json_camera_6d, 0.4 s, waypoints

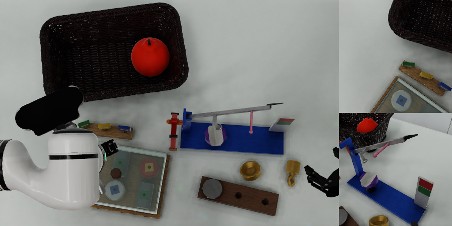R 282 91 886, -35 -33 88, 85 -50 15, 57. L -137 77 891, -8 6 99, 90 -43 10, 50. Camera 1025, 0 -29 -96
{"right": {"position": [0.282, 0.091, 0.886], "rotation": [-0.389, -0.799, -0.459, 0.851, -0.502, 0.152], "gripper": 0.057}, "left": {"position": [-0.137, 0.077, 0.891], "rotation": [-0.429, -0.903, 0.020, 0.899, -0.426, 0.099], "gripper": 0.050}}

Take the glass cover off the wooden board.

{"right": {"position": [0.282, 0.091, 0.886], "rotation": [-0.389, -0.799, -0.459, 0.852, -0.501, 0.152], "gripper": 0.056}, "left": {"position": [-0.086, 0.116, 0.895], "rotation": [-0.582, -0.806, 0.107, 0.809, -0.562, 0.173], "gripper": 0.050}}
